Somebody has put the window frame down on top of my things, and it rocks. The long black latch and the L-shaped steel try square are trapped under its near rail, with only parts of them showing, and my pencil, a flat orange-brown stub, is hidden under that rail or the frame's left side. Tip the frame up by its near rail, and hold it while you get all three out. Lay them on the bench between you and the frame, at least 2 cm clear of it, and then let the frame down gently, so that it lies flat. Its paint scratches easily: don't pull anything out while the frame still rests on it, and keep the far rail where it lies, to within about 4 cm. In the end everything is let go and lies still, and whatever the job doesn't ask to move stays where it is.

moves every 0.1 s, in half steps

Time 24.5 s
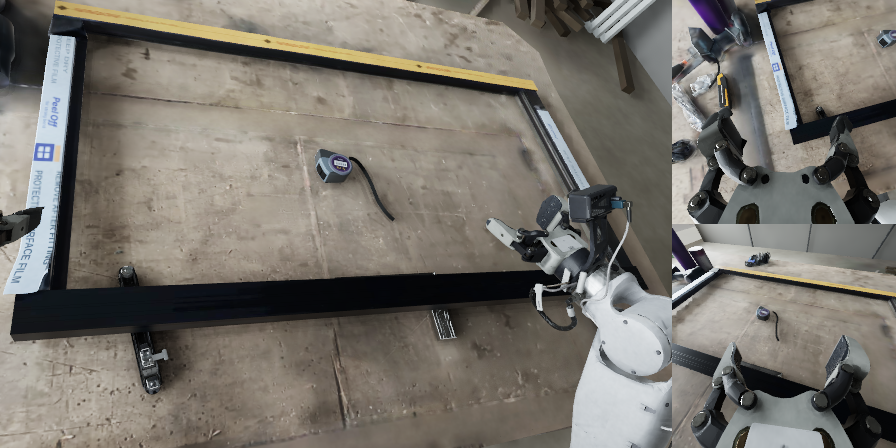C552 R617620358458525587590496544121e635649239 L444622320501559581600503497120e447627203

R503514484493498496460 L507512495500504510460
R504528470486498491460 L512524490500508518460
R510546451477496485460 L526544481500516531460
R511556437469494481472 L534556474500520541471e503484433
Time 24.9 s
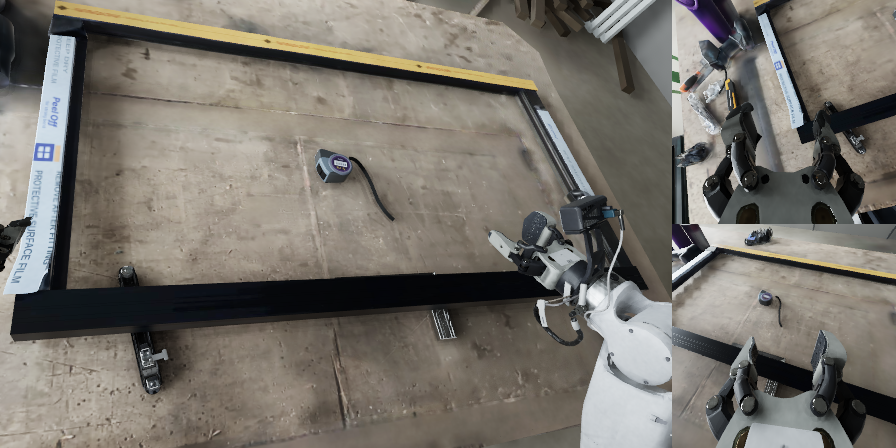C552 R618627351458539582588496547073e639648235 L446626318496557582597521490072e448627197

R518570420462494476484 L543570468498522549483e505478424
R518578410459494471493e578460446 L546578462499526555493
R519584404457492471500e591448445 L555584462499528555500
R518590400453490468500 L553586460497526555500
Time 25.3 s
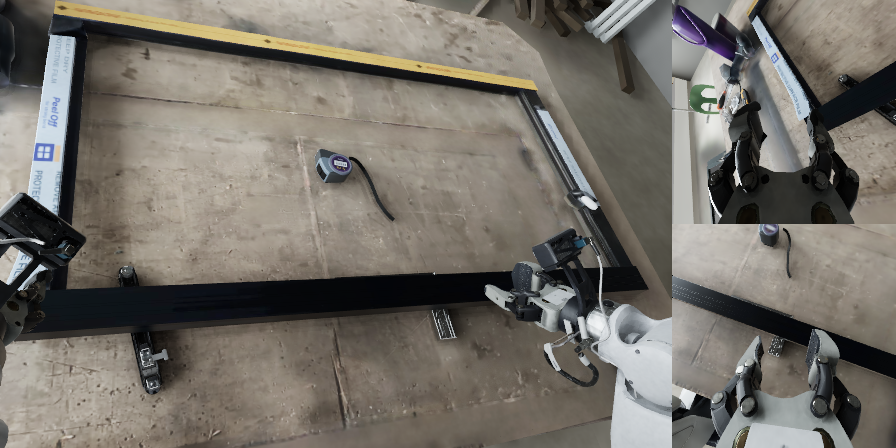C552 R621643333464568564585495553062e652641227 L453639313487551585578559477060e450622184

R518588402455492470500 L555584460495526554500
R513582407457490473500e566444475 L553584460497528555500
R510572418462492478500e579430483 L555584462497528555500
R513564427466492479500 L551588459495526554500
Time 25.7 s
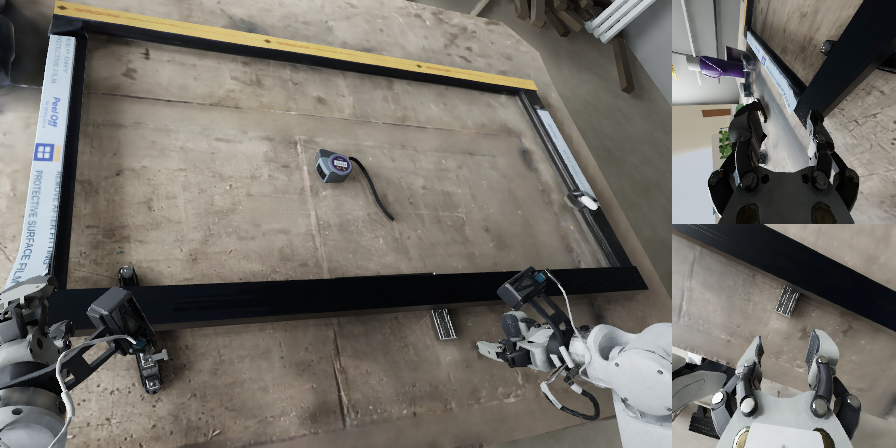C552 R624658316476589540581496558062e664631223 L463653306481544588541585466060e448616177

R510548443475494485500 L548580465496524548500
R506536458480496488500e546450505 L544574466498522542500
R503520476489498494500e541452508 L532556474498516532500
R502508490496496497500 L522544480497512524500
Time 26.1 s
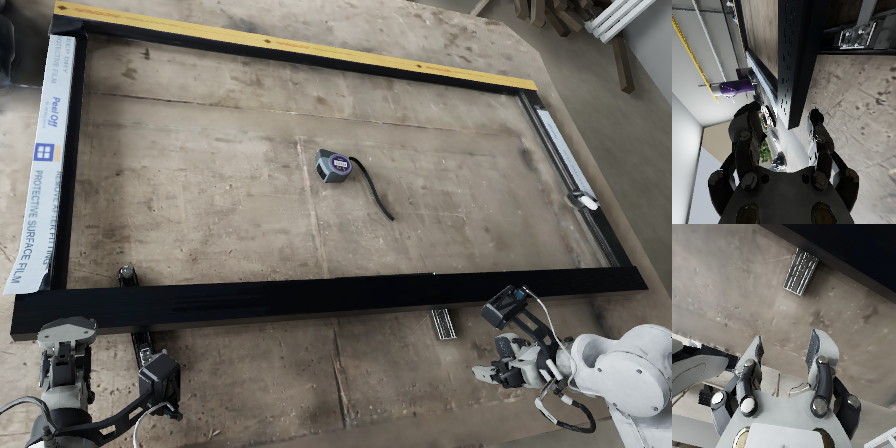C552 R625664310481594529580498560062e672622223 L470664301482539590510592462060e447615178

R503502496 L510520492500506512500
Re509486504 L503510496
Re509488504
hold
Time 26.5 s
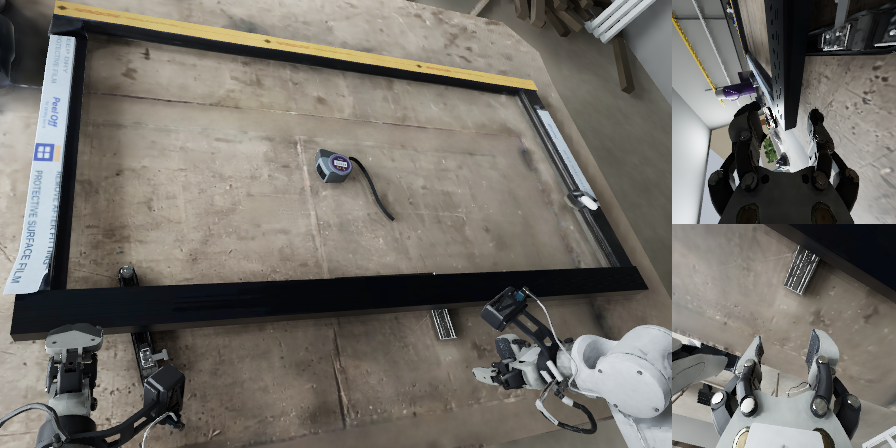C552 R625664309481594529579498561062e673620223 L471666300482539590507592462060e448616178

hold
hold
L496510522
L492518541
L493514533
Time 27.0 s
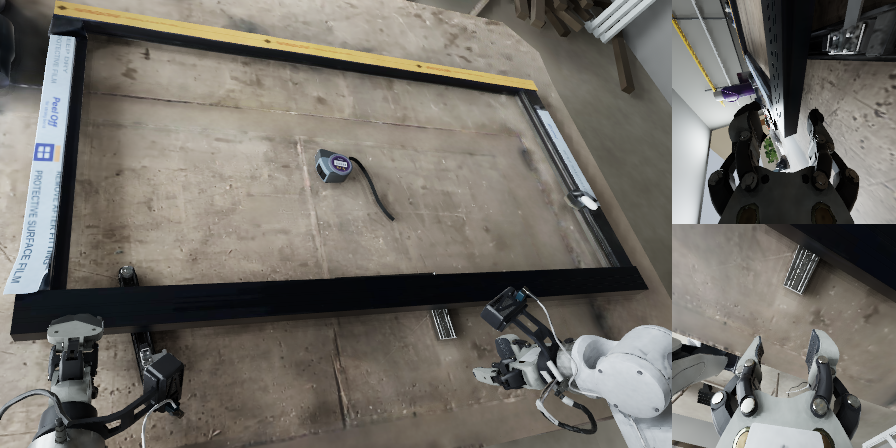C552 R625664309481594529579498561062e673620223 L470668305482539590507592462060e449619181

L494510529
L496514528
L496512530
L497510524
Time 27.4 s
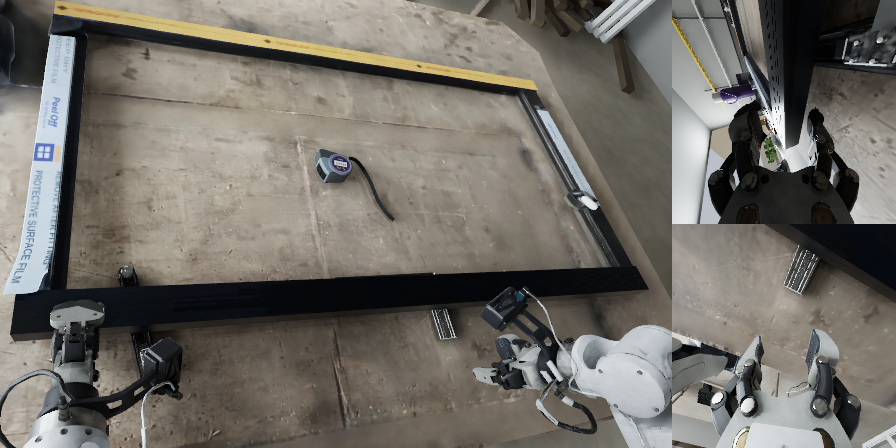C552 R625664309481594529579498561062e673620223 L469670310482539590507592462060e450623184

L497506516
L498506512
L500508510
L500508512
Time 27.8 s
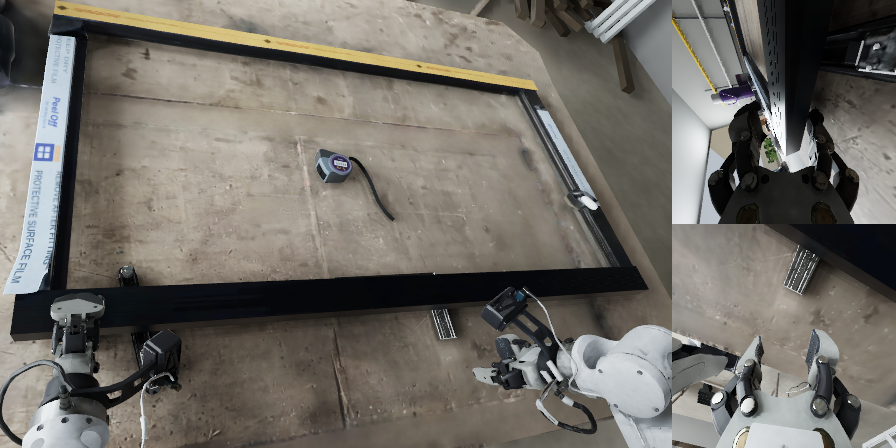C552 R625664309481594529579498561062e673620223 L469671312482538590507592462060e451624186

L500506512
L500506512
L500506510
L501504506
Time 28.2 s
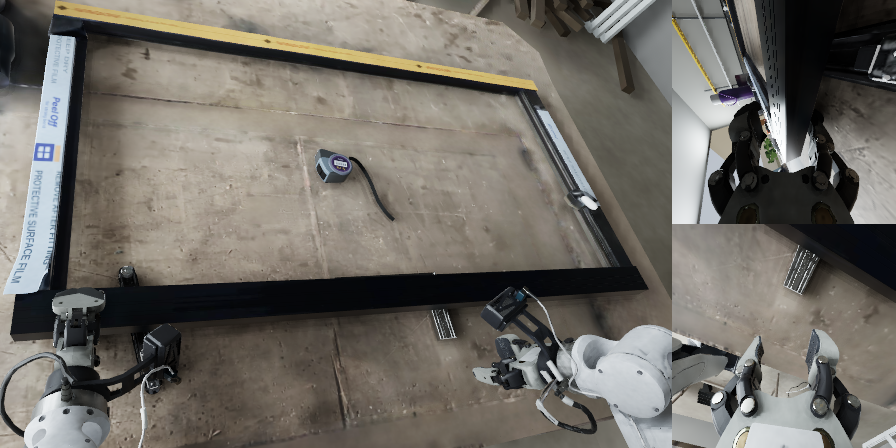C552 R625664309481594529579498561062e673620223 L468672315482538590507592462060e451626188

L502502502500502500460
L502502500500502500460
L502496502500500500460
L501492504502500500460
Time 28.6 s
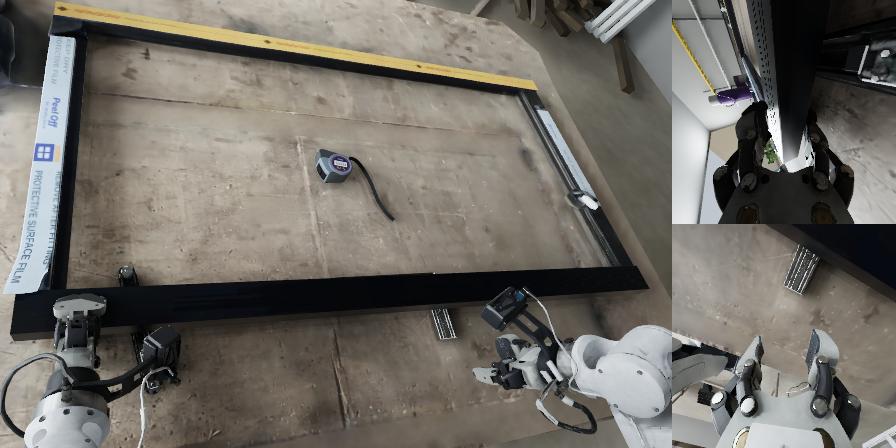C552 R625664309481594529579498561062e673620223 L468674314482539590506592461044e451626188

L501492504502500500460
L501494504502500500460
L501494504
L499494504
L500494502
L500494502
L500494502
L500494502
L500496502
L500496502
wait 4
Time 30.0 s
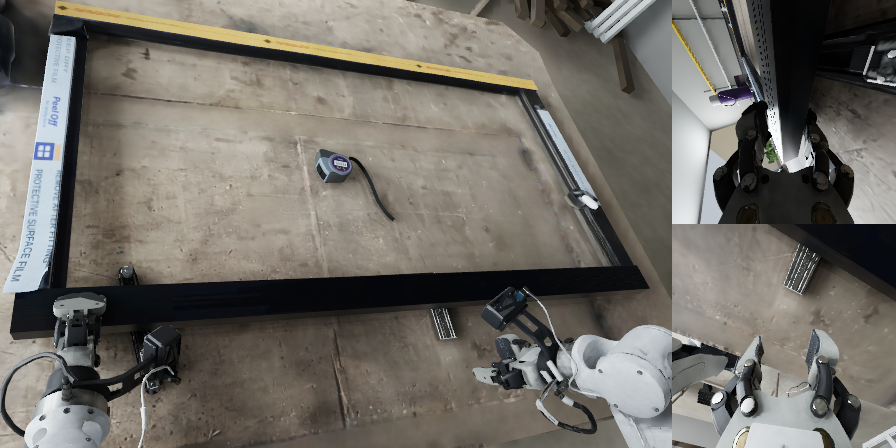C552 R625664309481594529579498561062e673620223 L468673315482539590506592461044e451626188

L500484500
L500470502498500498490
L502450502
L502438502496500499490
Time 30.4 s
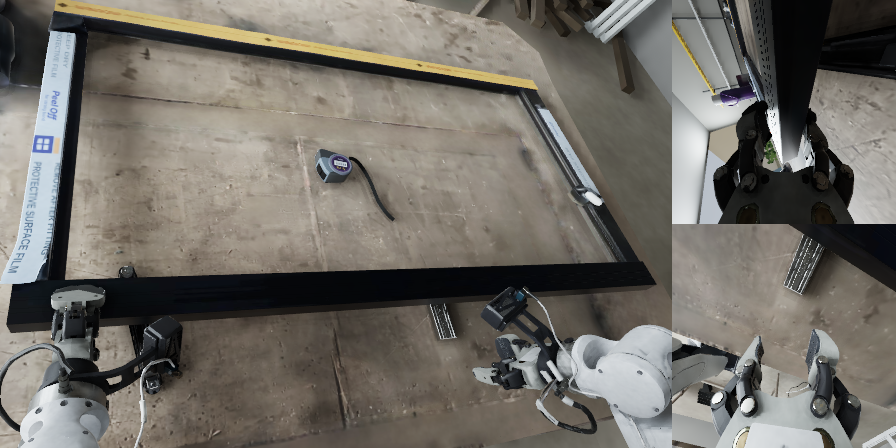C552 R625664309481594529579498561062e673620223 L468666315482541590507591460042e449624188

L498418508
L498404512496500499490
L494388519496500499490
L493380523496500499490
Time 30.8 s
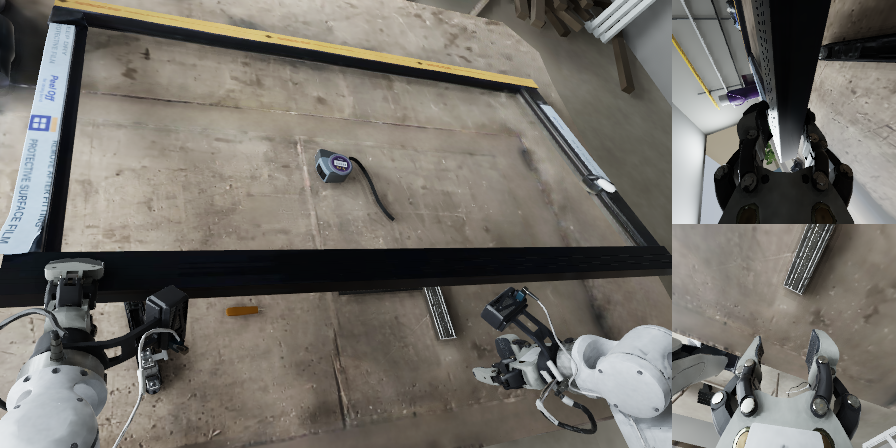C552 R625664309481594529579498561062e673620223 L468648317483546587508589455040e446622191

L492376529
L491376535498500500490
L490380539496500499462
L487376542500500500463e475490601
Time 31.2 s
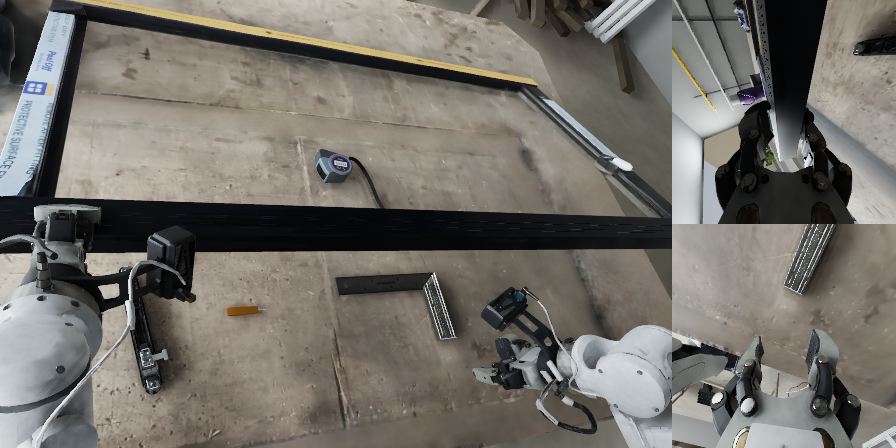C552 R625664309481594529579498561062e673620223 L467626323484550585509587451036e445624205

L486378548500498500464e465466611
L484384550497500504465
L483390554498500502466
L483394556498498500467e470424598
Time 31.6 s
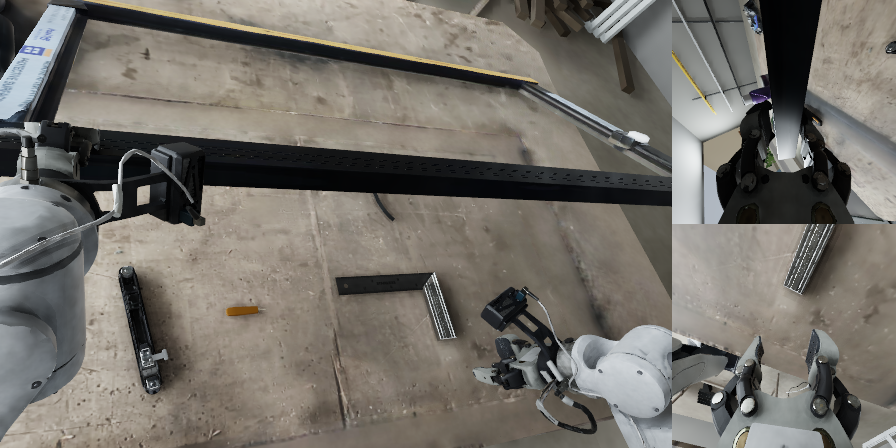C552 R625664309481594529579498561062e673620223 L466605332485553583509585448033e440617226

L481408551498498500467e466414577
L481420545
L481442535498496502490
L482454529e486442530
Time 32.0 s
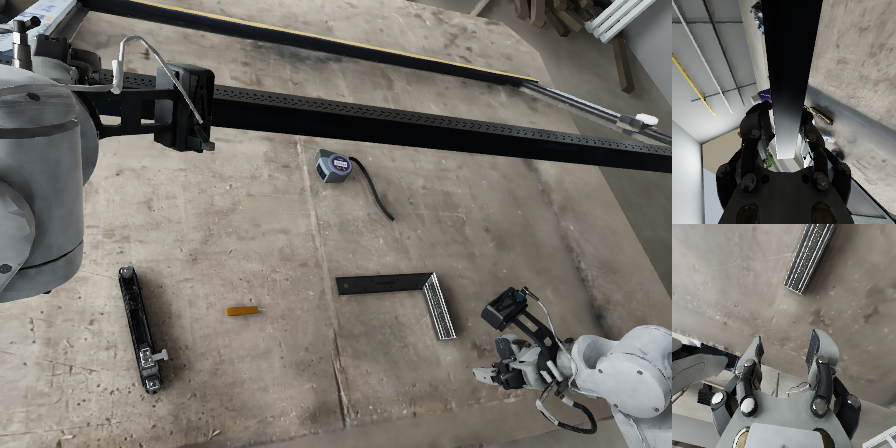C552 R625664309481594529579498561062e673620223 L465591339485554583510584446033e436605238

L484474517e487460512
L486490507
L485500503
L485500501
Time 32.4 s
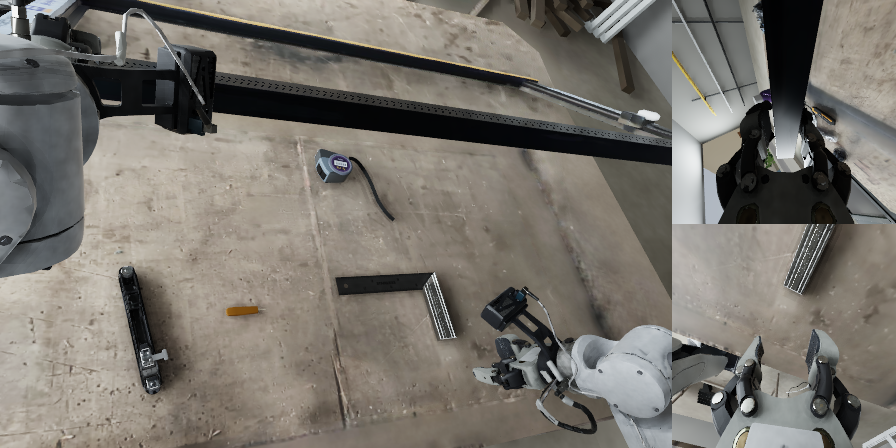C552 R625664309481594529579498561062e673620223 L465589341485554583510584447033e435601239

L487500502
L487500502
L487498502
L489498502
L494498501
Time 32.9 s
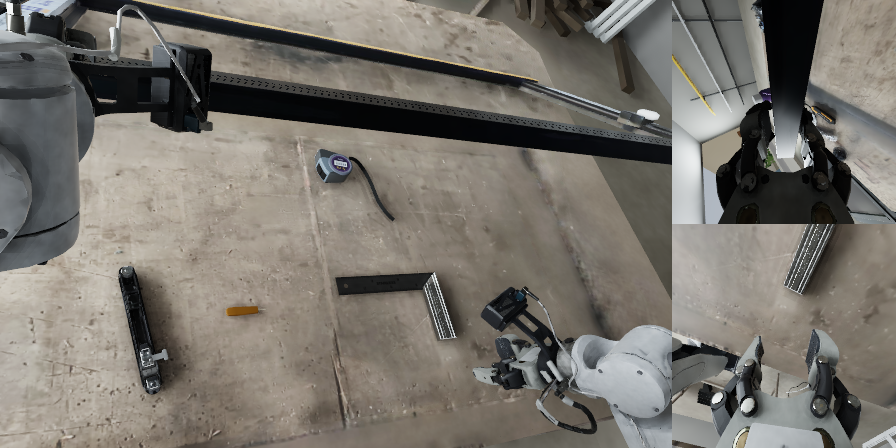C552 R625664309481594529579498561062e673620223 L463589341485555582510584446033e435601239

L496498499
L498496500
L498498500
hold
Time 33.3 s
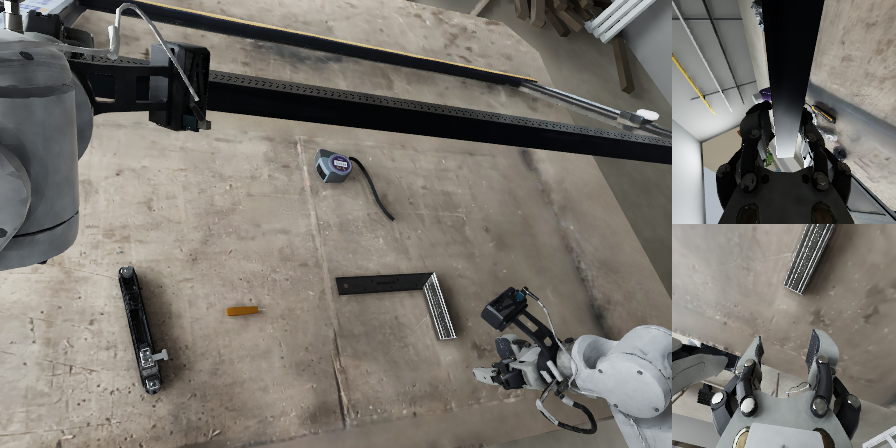C552 R625664309481594529579498561062e673620223 L463589341484555582510584446033e435600239

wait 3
L500500500496500497490
Le485466495
L502500502496500497490e482458490
L502502500495500497490
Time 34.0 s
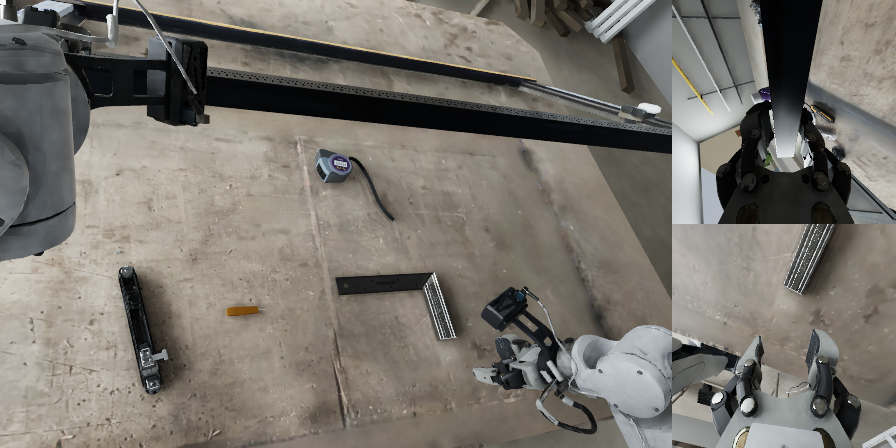C552 R625664309481594529579498561062e673620223 L463589341484556581512583445033e433596238

L502504500495500497490
L502504500
L504504499496500497490e484460489
L504504499e484460489
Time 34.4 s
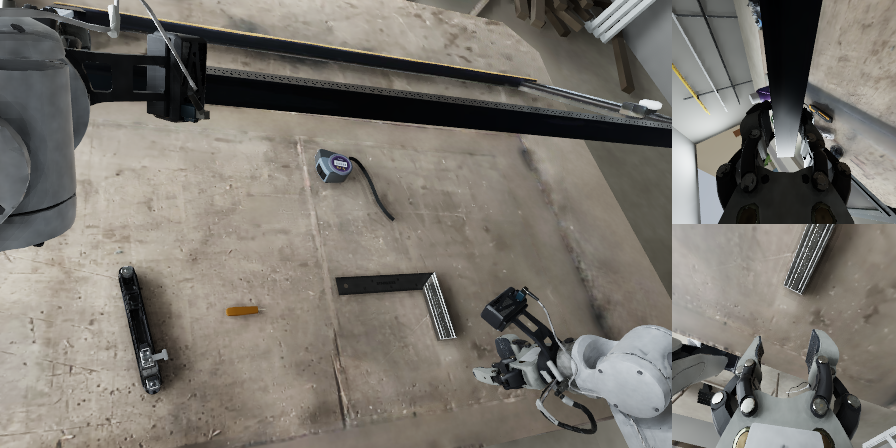C552 R625664309481594529579498561062e673620223 L462589341484557580513582444033e431592237

hold
hold
hold
hold
